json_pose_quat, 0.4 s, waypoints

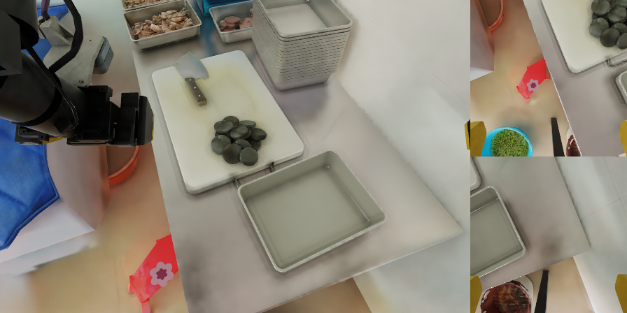R 271 -276 298, 45 1 -90, -1 -100 -1, 93. L 277 270 303, 47 -1 -88, 0 -100 1, 93. Camera 27 81 593, 58 3 -81, 3 -100 -1
{"right": {"position": [0.271, -0.276, 0.298], "rotation": [0.005, -0.973, 0.006, -0.229], "gripper": 0.093}, "left": {"position": [0.277, 0.270, 0.303], "rotation": [0.004, 0.970, 0.003, 0.242], "gripper": 0.093}}

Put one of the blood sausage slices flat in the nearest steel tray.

{"right": {"position": [0.282, -0.248, 0.289], "rotation": [0.013, -0.972, -0.011, -0.232]}, "left": {"position": [0.273, 0.249, 0.286], "rotation": [0.045, 0.961, -0.059, 0.267]}}
